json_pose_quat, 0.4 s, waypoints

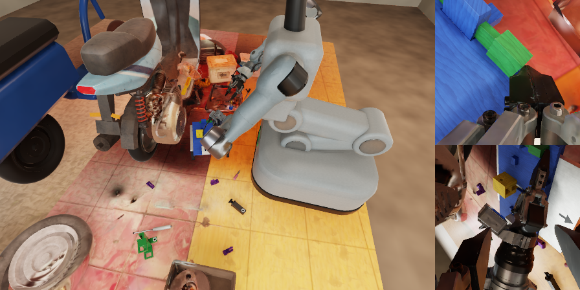R 270 -221 278, 44 68 -59, -57 -29 -77, 51. L 354 -148 121, 53 -59 -60, -43 -80 41, 0. Camera 63 880 1126, 16 -63 -76, -97 -25 0
{"right": {"position": [0.270, -0.221, 0.278], "rotation": [0.451, -0.802, 0.389, -0.055], "gripper": 0.051}, "left": {"position": [0.354, -0.148, 0.121], "rotation": [0.283, 0.885, -0.135, 0.344], "gripper": 0.000}}

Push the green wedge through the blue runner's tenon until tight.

{"right": {"position": [0.268, -0.261, 0.254], "rotation": [0.316, -0.845, 0.409, -0.140], "gripper": 0.020}, "left": {"position": [0.343, -0.136, 0.137], "rotation": [0.279, 0.885, -0.139, 0.346]}}
